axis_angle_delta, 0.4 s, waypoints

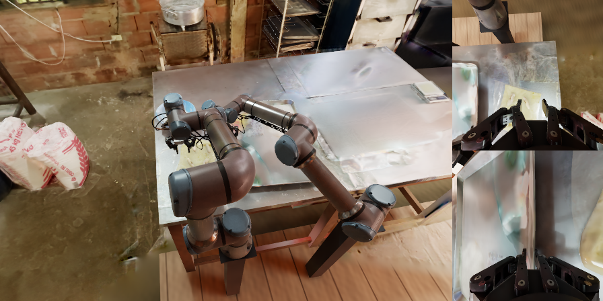R 600 189 26, -4 -46 -89, 7 88 -46, 19. L 410 486 213, 0 0 -100, 7 100 0, 50. Camera -418 432 1167, 63 -12 -76, -19 -98 0

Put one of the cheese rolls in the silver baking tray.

right position: 0.0 0.7 1.4; rotation: 1.00 0.00 0.06 2.6; gripper: 3.6
left position: 0.0 0.0 0.0; gripper: 5.0
